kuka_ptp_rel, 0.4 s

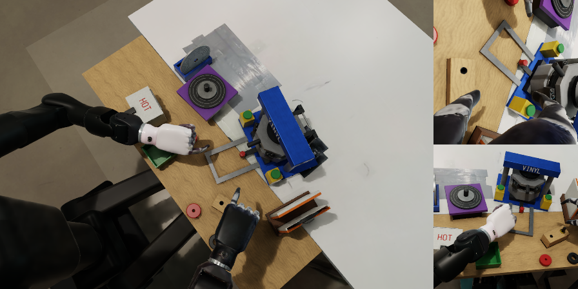R joints -29 -36 14 -21 -41 4 39, 462 -145 155, 32 55 -77, 72 39 58, 56, tips -19 72 184, -19 142 191, -27 87 128, -44 92 126, -64 97 121. L joints -32 29 -41 -13 95 -10 -17, 476 59 75, 73 0 -68, 30 -90 32, 54, tips -3 91 165, -4 166 168, 13 111 115, 30 104 112, 46 110 111. Camera 399 -187 917, 13 24 -96, 85 -52 -1

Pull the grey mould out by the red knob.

R: PTP_REL {A1 -4.87, A2 -0.61, A3 3.83, A4 -1.02, A5 -2.59, A6 -2.89, A7 4.25}
R: GRIP(53.3)
L: PTP_REL {A1 -8.16, A2 -2.25, A3 -9.28, A4 10.99, A5 4.76, A6 1.91, A7 6.30}
L: GRIP(45.5)
L: SET_thumb({thumb_x 0.1, thumb_y 2.0, thumb_z -0.2})
L: SET_index({index_x 0.1, index_y -2.4, index_z 0.3})
